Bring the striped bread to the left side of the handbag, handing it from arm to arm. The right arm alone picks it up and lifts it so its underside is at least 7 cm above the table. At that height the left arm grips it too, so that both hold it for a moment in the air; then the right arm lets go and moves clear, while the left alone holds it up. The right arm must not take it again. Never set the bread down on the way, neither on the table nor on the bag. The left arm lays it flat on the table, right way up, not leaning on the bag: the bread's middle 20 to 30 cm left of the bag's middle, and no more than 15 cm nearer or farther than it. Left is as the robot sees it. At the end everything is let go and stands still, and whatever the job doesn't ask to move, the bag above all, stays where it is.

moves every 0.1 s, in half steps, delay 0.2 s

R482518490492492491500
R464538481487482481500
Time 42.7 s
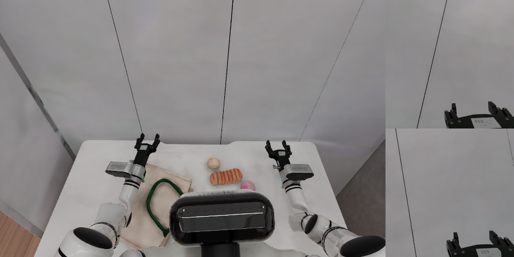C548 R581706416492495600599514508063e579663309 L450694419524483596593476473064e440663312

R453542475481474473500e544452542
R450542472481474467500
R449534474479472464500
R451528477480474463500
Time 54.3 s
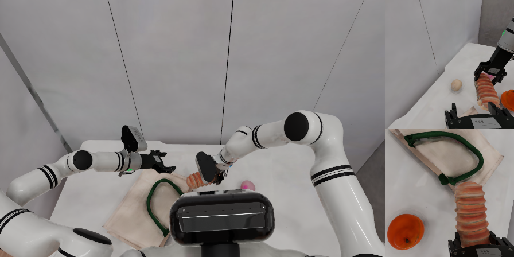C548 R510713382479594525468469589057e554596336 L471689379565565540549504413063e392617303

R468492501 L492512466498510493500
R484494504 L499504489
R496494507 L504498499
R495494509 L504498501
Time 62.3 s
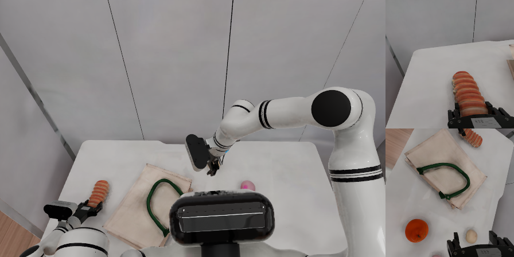C548 R505682374478594525466469589061e557573326 L390741368511559580599502485052e409657272

L500498500500500500514
L500498500500500500511
L500494500500500500509
L498494499
L498476499
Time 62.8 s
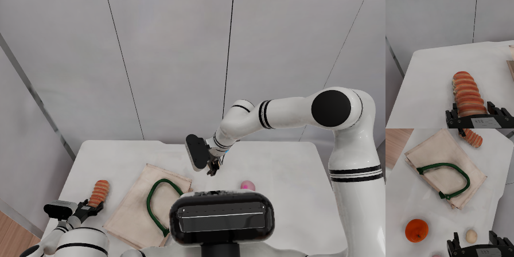C548 R505682374478594525466469589061e557573326 L391740369511559580599502485061e409657272

L499462498
L493440488
L489430476
L483432459
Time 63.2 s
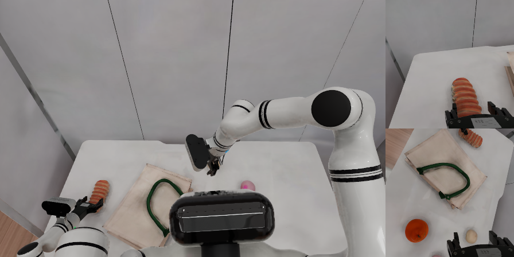C548 R505682374478594525466469589061e557573326 L392734369512558581599500485062e406654267

L483440445
L487470460
L491494483
hold
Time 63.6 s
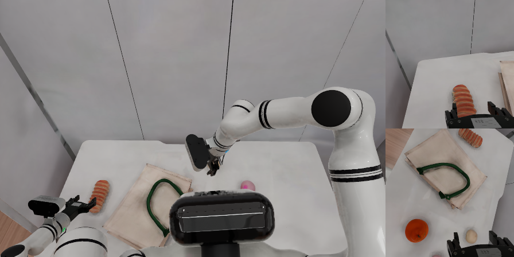C548 R505682374478594525466469589061e557573326 L390721362512558580599501485062e402645257

hold
hold
hold
hold
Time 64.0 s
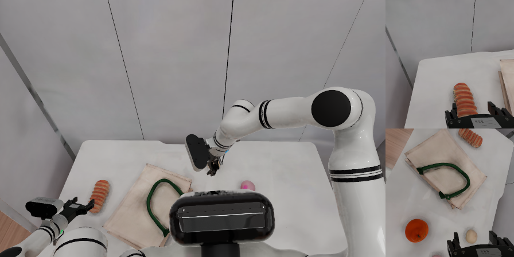C548 R505682374478594525466469589061e557573326 L389721361511559580599502485062e402643255

hold
hold
hold
hold
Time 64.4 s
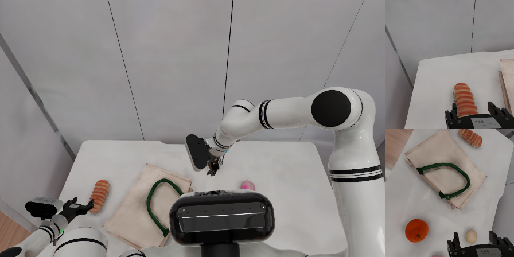C548 R505682374478594525466469589061e557573326 L389721361511559580599502485062e402643255

hold
hold
hold
hold
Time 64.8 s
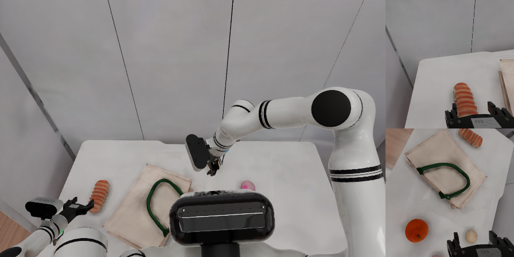C548 R505682374478594525466469589061e557573326 L389721361511559580599502485062e402643255

done
